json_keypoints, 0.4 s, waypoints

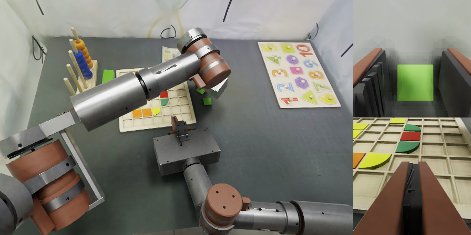R 466 98 28, 92 16 -37, 17 -99 0, 0. L 595 -2 24, 31 -30 -90, -70 -72 0, 31. Camera 205 163 564, 46 -12 -88, -8 -99 9
{"right": {"points": [355.7, 79.2, 72.8, 463.9, 108.0, 28.4, 467.3, 88.3, 28.5]}, "left": {"points": [557.9, 34.1, 132.3, 577.0, -20.7, 24.2, 612.8, 16.0, 24.1]}}

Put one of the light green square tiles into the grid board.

{"right": {"points": [355.3, 79.0, 72.2, 463.0, 107.4, 26.6, 466.4, 87.7, 26.7]}, "left": {"points": [557.5, 33.9, 127.7, 577.1, -20.5, 19.6, 612.2, 15.6, 19.5]}}
